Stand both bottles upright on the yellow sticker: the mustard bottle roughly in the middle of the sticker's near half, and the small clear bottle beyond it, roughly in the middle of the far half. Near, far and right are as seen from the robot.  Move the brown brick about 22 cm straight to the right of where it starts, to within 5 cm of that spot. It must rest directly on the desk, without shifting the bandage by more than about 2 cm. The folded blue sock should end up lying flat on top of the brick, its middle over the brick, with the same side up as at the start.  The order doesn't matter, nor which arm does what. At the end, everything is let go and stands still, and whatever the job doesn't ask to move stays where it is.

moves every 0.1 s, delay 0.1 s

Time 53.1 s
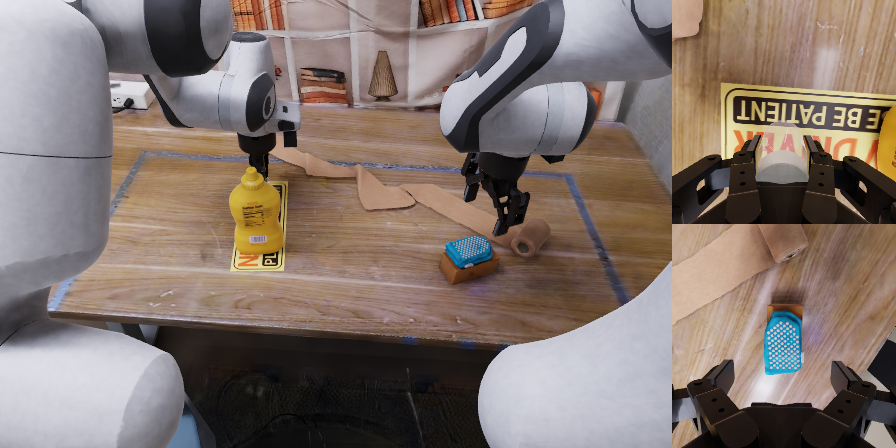C544 R576648404499600500536500407085e571515310 L471674450500600500509500400037e457541357

L500500501500500500540
L500500500500500500540
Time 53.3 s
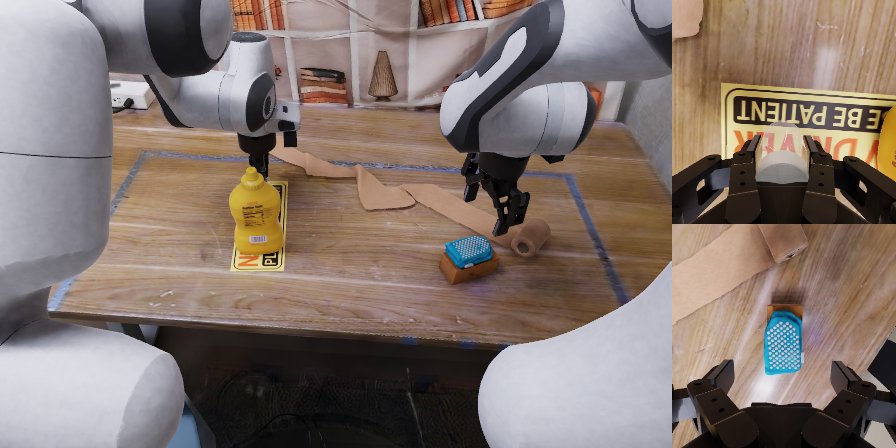C544 R576648404499600500536500407085e571515310 L471674450500600500509500400041e457541357

L500500499500500500540
L500491499500500500531
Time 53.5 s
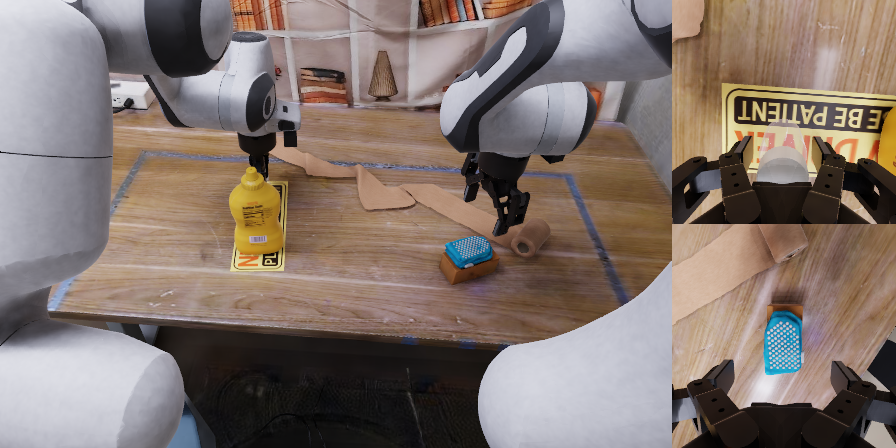C544 R576648404499600500536500407085e571515310 L471674450500600500509500400058e457541357

L500482500500500500523
L500466499500500500515
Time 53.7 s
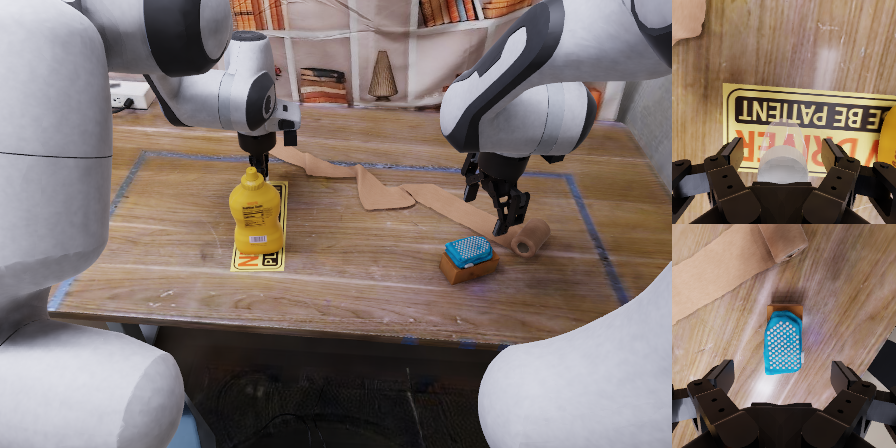C544 R576648404499600500536500407085e571515310 L471672451500600500509500400074e456540356

L499458498499500500507
L499460498
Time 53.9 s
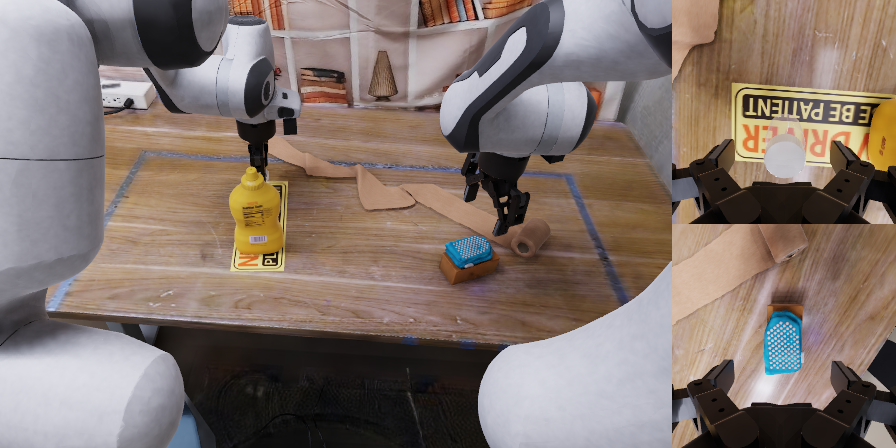C544 R576648404499600500536500407085e571515310 L471664451500600501509500400085e456537353

L499466498
L500480499
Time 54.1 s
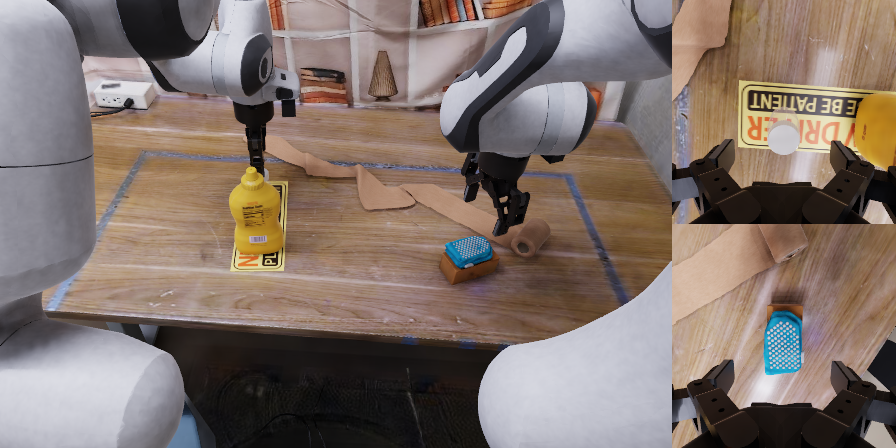C544 R576648404499600500536500407085e571515310 L471656451500600500509500400085e455533350

L500486499
L500494499
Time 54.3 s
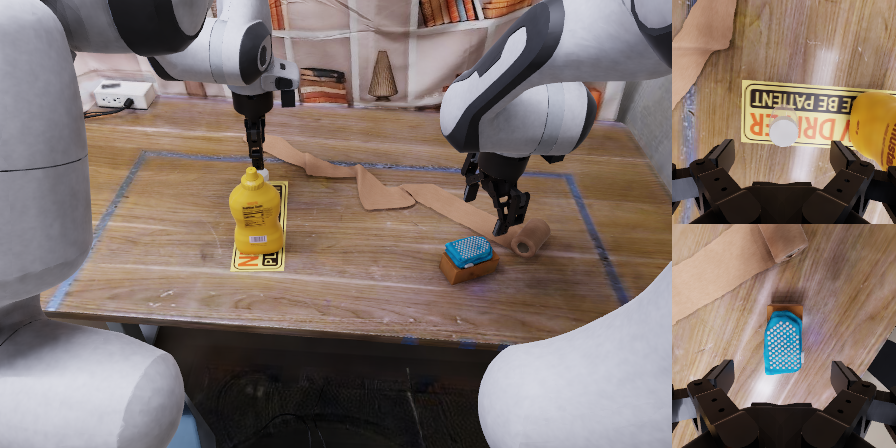C544 R576648404499600500536500407085e571515310 L471652451500600500509500400085e455532348

L500498499
hold
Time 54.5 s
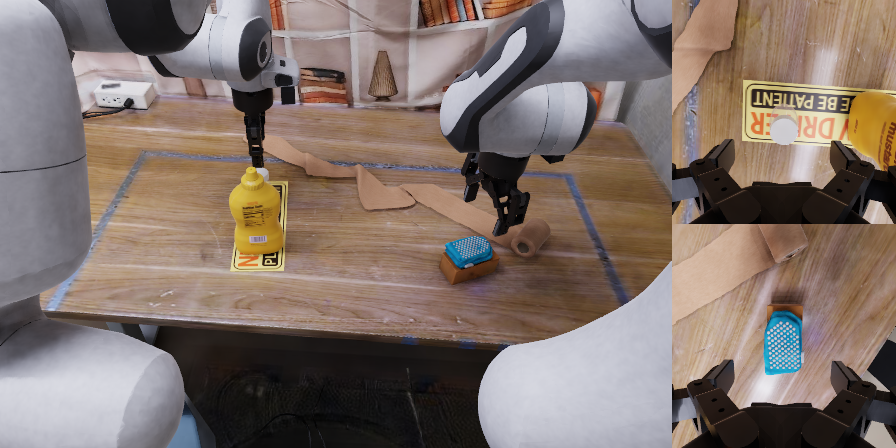C544 R576648404499600500536500407085e571515310 L471651451500600500509500400085e455532348

hold
hold
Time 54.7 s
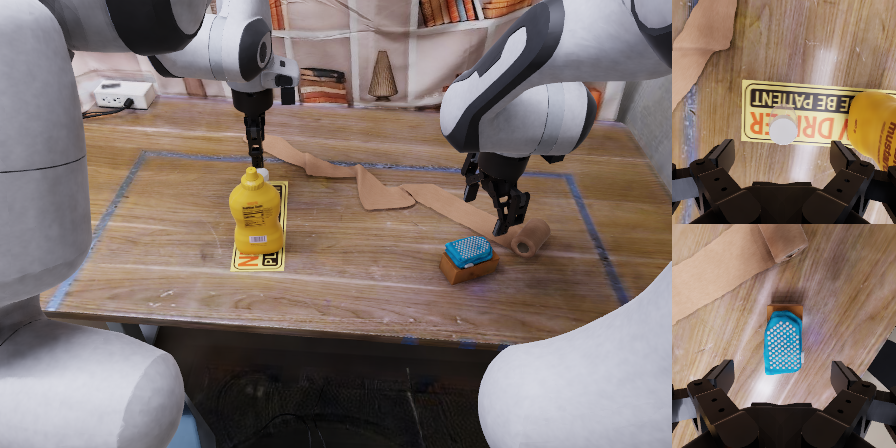C544 R576648404499600500536500407085e571515310 L471651451500600500509500400085e455532348

hold
hold
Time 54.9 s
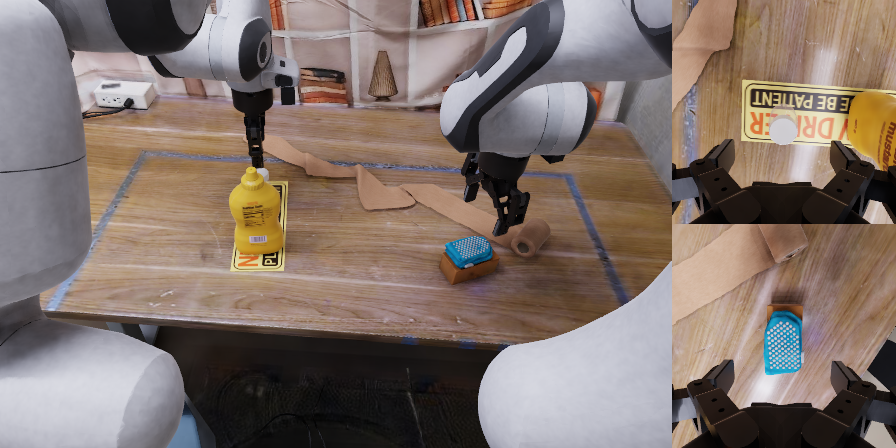C544 R576648404499600500536500407085e571515310 L471651451500600500509500400085e455532348

hold
hold
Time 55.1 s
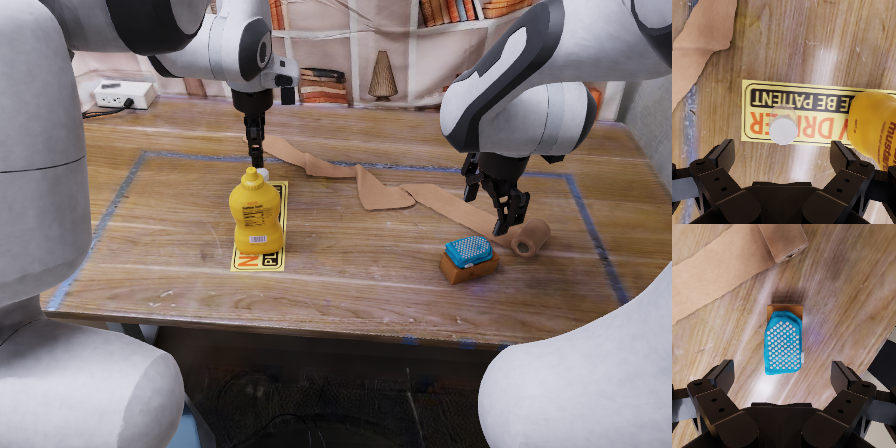C544 R576648404499600500536500407085e571515310 L471651451500600500509500400085e455532348

hold
hold
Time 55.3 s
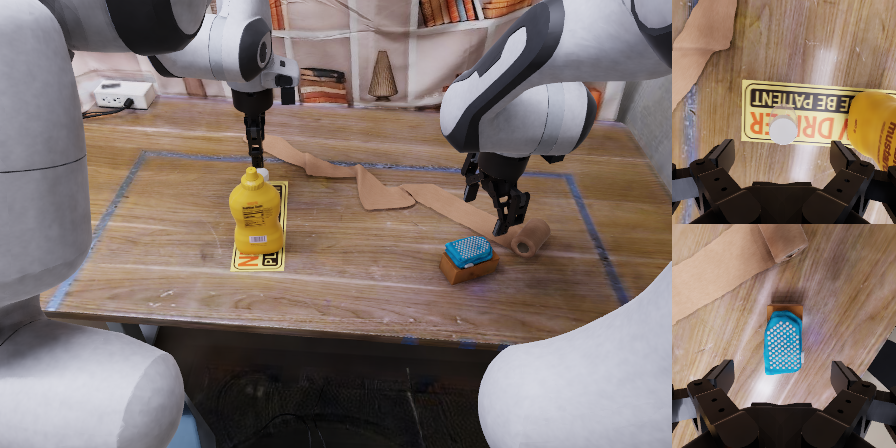C544 R576648404499600500536500407085e571515310 L471651451500600500509500400085e455532348

hold
hold
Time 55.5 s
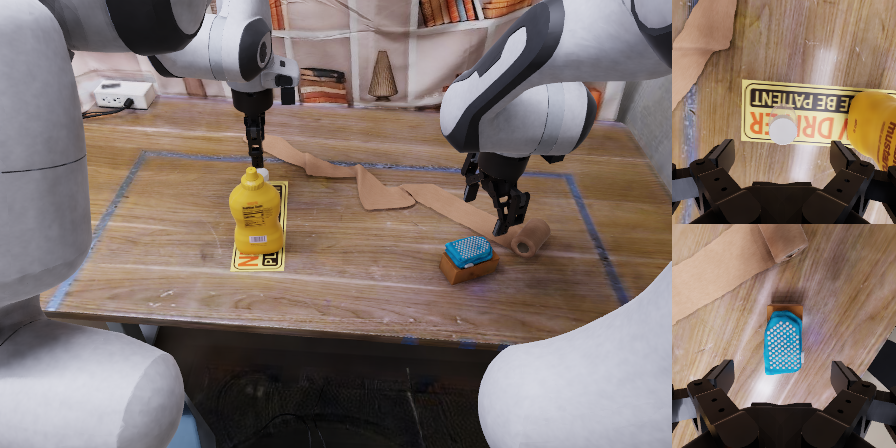C544 R576648404499600500536500407085e571515310 L471651451500600500509500400085e455531348

hold
hold
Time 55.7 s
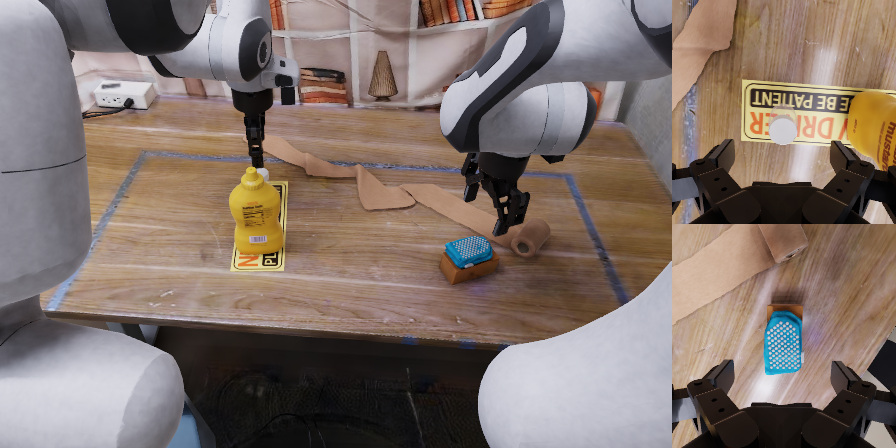C544 R576648404499600500536500407085e571515310 L471651451500600500509500400085e455531348

done
